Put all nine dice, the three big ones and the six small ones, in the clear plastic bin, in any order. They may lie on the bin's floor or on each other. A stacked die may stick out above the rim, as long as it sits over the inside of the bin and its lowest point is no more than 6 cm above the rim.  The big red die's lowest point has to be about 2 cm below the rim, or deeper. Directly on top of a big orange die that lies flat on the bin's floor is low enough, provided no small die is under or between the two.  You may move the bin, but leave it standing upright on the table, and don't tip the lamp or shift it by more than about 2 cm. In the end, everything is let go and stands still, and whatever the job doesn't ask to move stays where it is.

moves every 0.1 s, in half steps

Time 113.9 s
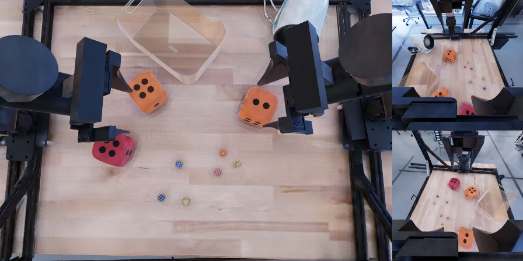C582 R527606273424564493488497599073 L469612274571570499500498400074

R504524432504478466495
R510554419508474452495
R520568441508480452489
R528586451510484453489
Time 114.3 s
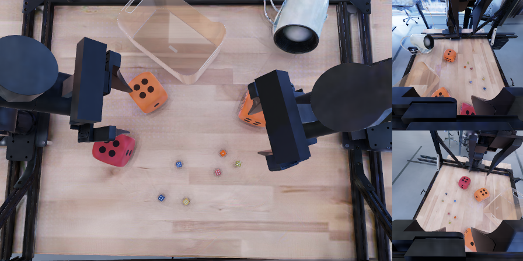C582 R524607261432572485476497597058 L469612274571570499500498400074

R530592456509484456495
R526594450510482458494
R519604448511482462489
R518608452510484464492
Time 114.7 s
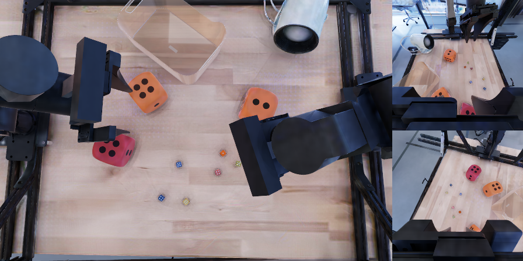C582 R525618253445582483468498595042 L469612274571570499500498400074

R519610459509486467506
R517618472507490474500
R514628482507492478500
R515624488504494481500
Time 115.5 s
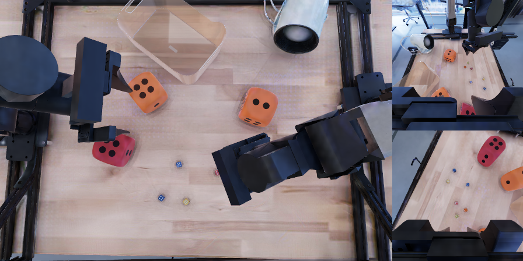C582 R527644249455588484463498593044 L469612274571570499500498400074

R503610492500496494500
R506604493500496494500
R508588493500496494500
R509576495500496494500
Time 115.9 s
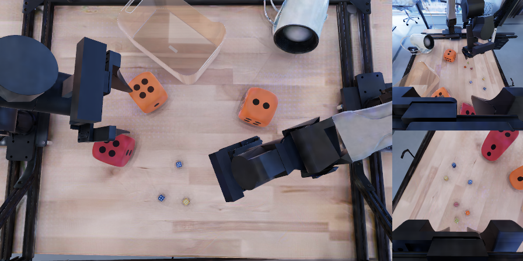C582 R526655249455588484463498593044 L469612274571570499500498400074

R513570495500496494500
R516568496501496491500
R521568499502496489500
R523564500502496489500
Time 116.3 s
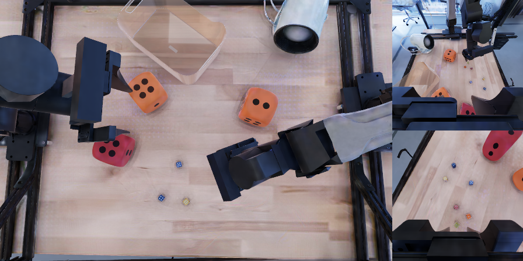C582 R524659248453586483463498593044 L469612274571570499500498400074

R526562501502496489500
R528560500503496486500
R529560502503496486500
R529560502503496486500
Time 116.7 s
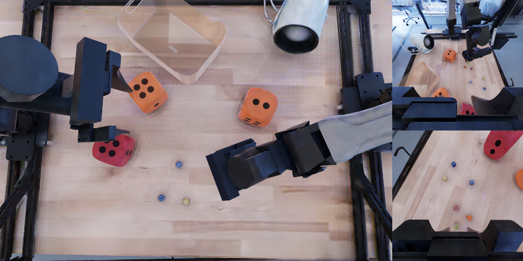C582 R523662248452586483463498593044 L469612274571570499500498400074

R530554501503496486500
R531550503503496486500
R531548503503496486500
R533546502503496486500
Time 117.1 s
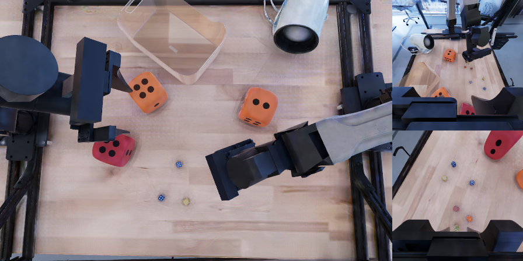C582 R523663248452586483463498593044 L469612274571570499500498400074

R534546504503496486500
R536546504503496484500
R531542503503496486500
R520524501503496490500
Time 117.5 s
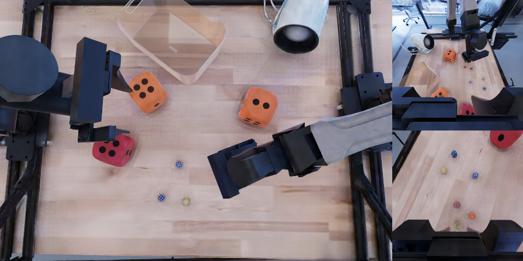C582 R526668248456588483462499593044 L469612274571570499500498400074

R508508499
hold
hold
hold
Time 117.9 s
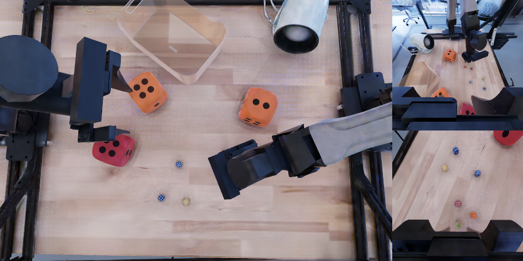C582 R527669248458589483461499592044 L469612274571570499500498400074

hold
hold
hold
hold
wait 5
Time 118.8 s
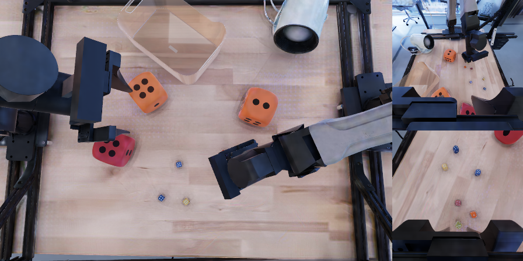C582 R528669248458589483461499592044 L469612274571570499500498400074

R498496501
R496498500
R495502498 L501500497
R493506498 L502500489499504503500
R490510497 L502500482500506504500
R490512495 L503504469499510509500
R488512496 L503514452500514517500
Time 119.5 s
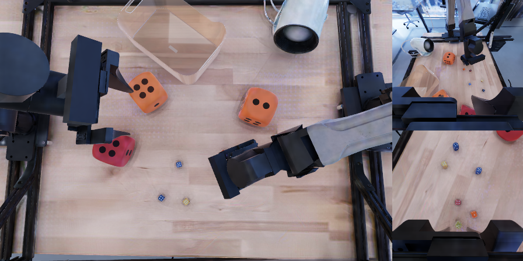C582 R528671248460590484461499592044 L471608272574568497498498400074

R488510496 L501526435503518525500
R485506495 L495536429504520533500
R485504493498500505500 L489542425505520536495
R485504493498502505500 L485546427506520538495
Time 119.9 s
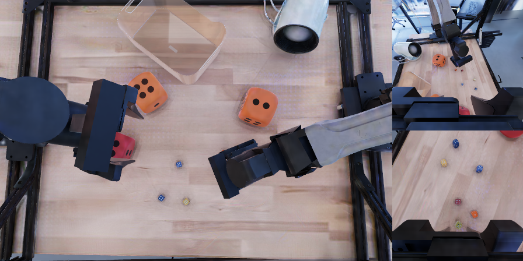C582 R528671249460590484461499592044 L475607260569572488484498401068

R483502494498502505495 L483556427508520538489
R483500494498502507495 L481566428509518540489
R483496494497500508489 L480580431510518539489
R483492494498500507489 L483586434512518536496
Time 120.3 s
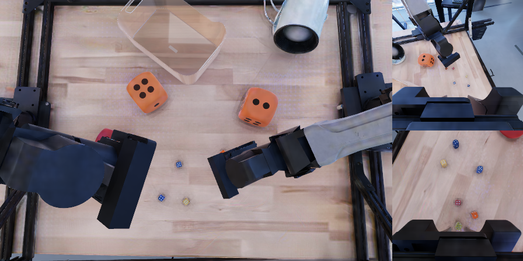C582 R528672248460590484461499592029 L477612247559579482472499404052

R485474501498502505495 L483592438511516534491
R486458509500504504489 L485592439513516534494
R481440529500512504489 L486586447511514530500
R479426551499518503489 L487582454510514526500
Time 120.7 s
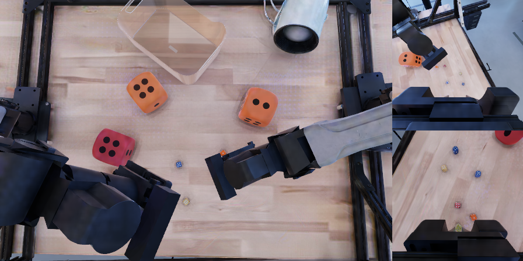C582 R526669249459590484462499592015 L477623236548585481464499407044

R479422564500522504492 L485574465509512522500
R475418574498526505495 L487568473509510518500
R478424577498528505493 L493568475508508516500
R481428580499530503495 L495570474508508514500
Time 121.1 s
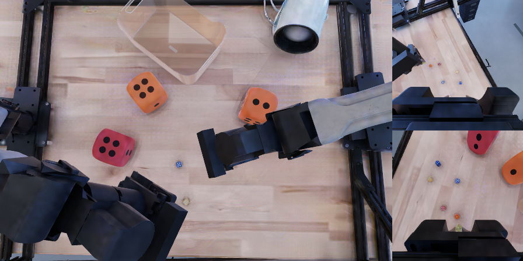C582 R520660259455588488473499596014 L477629232542589481460500408044

R488440564501524502495 L495562481507506512500
R490438564499524503505 L495566487506506511500
R487436567499526503500 L493572492504504511500
R482428577500530504500 L491582493506504511500
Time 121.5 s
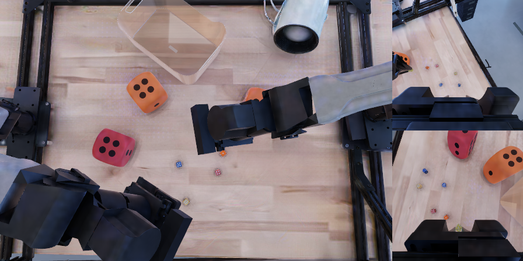C582 R516655268454588493484499599014 L478633230542589481459500409044

R485434568500528504500 L488582496507504512500
R486436565500528504500 L486582497507504512500
R491440567501528502500 L487582499506504511500
R487434578501532502500 L487586499506504511500
